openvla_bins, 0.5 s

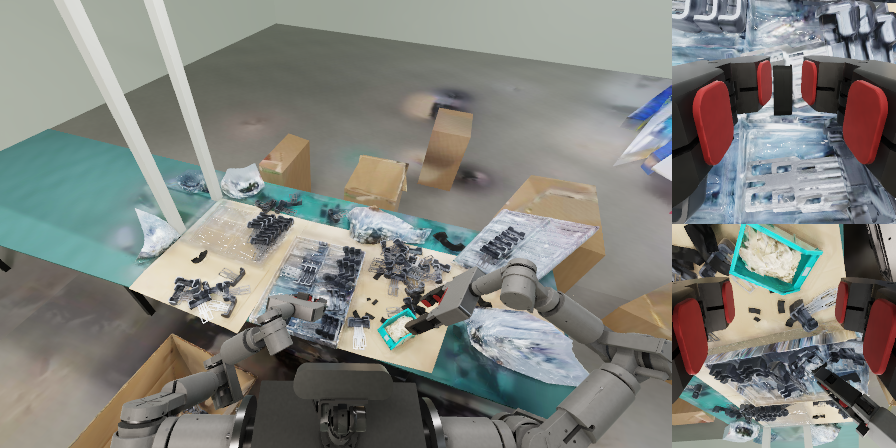R 299 326 1096, -34 49 81, -58 56 -58, 106. L -89 323 1270, 23 15 96, 94 21 -26, 40. Camera 1238, 3 -70 -71

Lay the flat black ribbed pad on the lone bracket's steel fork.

128 128 128 128 128 128 255 127 129 132 128 128 128 85
